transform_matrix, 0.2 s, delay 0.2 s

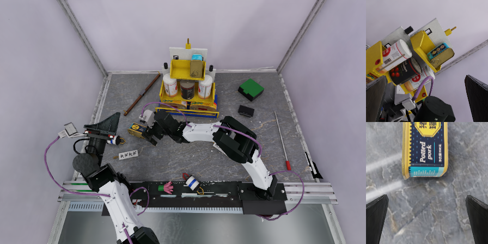R 282 212 55, 31 81 -51, 93 -36 0, 82. L 227 297 300, 94 -16 29, -33 -44 83, 81. Camera -108 16 857, 49 3 -87, 1 -100 -3
right matrix: 0.180 0.934 0.308 0.282 0.473 -0.357 0.805 0.212 0.862 0.001 -0.506 0.055; gripper: 0.082
left matrix: 0.004 -0.329 0.944 0.227 0.882 -0.444 -0.159 0.297 0.472 0.833 0.288 0.300; gripper: 0.081

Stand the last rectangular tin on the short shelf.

right matrix: 0.211 0.923 0.321 0.294 0.474 -0.384 0.792 0.254 0.855 -0.015 -0.519 0.027; gripper: 0.084
left matrix: 0.004 -0.328 0.945 0.227 0.882 -0.444 -0.157 0.297 0.471 0.834 0.287 0.300; gripper: 0.080
